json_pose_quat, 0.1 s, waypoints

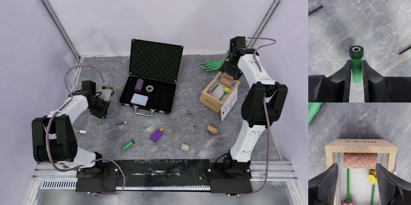R 476 -371 134, 44 -36 -82, -65 -76 -1, 60. L 275 317 41, 29 -15 -95, -45 -89 0, 16. Camera -112 15 859, 49 3 -87, 1 -100 -3
{"right": {"position": [0.476, -0.371, 0.134], "rotation": [0.096, 0.895, -0.330, 0.283], "gripper": 0.060}, "left": {"position": [0.275, 0.317, 0.041], "rotation": [0.040, 0.960, -0.228, 0.158], "gripper": 0.016}}

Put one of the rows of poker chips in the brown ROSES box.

{"right": {"position": [0.455, -0.351, 0.134], "rotation": [0.070, 0.910, -0.334, 0.235], "gripper": 0.022}, "left": {"position": [0.275, 0.316, 0.042], "rotation": [0.041, 0.961, -0.227, 0.153], "gripper": 0.000}}
